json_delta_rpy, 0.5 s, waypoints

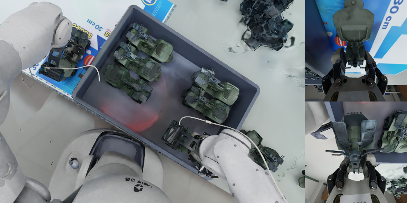R 266 -152 188, -3 1 -100, 97 -25 -3, 27. L 432 355 82, -1 0 -100, 8 100 0, 56. Camera 273 104 956, 11 -11 -99, 34 -93 14

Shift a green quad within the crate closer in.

{"right": {"position": {"x": -2.3, "y": -0.9, "z": -73.3}, "rotation": {"roll": -0.3, "pitch": 0.7, "yaw": 0.0}, "grip": 0.00}, "left": {"position": {"x": 2.0, "y": -1.1, "z": -26.1}, "rotation": {"roll": 0.0, "pitch": -0.5, "yaw": -0.5}, "grip": 0.11}}
